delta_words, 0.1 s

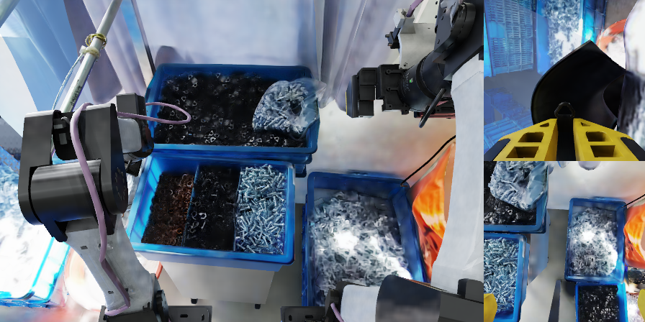R 230 386 358, 2 88 48, 100 -2 0, 94. L -319 671 436, -65 72 23, 75 66 3, 11. Camera 710, 0 83 55, 100 0 0

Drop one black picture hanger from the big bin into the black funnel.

R right 0 L left 4 down 5 near 4 tipnear 1 ccw 1 tipleft 1 close 5
